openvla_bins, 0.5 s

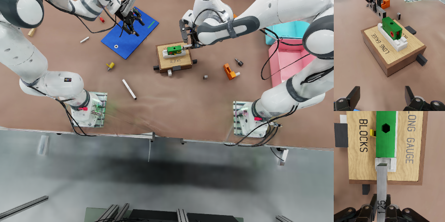R 160 -400 1007, 0 21 98, -19 -96 20, 14. L -159 -490 1003, 64 40 66, -37 91 -20, 73. Camera 1035, 0 -22 -98

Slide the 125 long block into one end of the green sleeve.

128 128 128 128 128 128 1 128 128 128 128 128 128 222
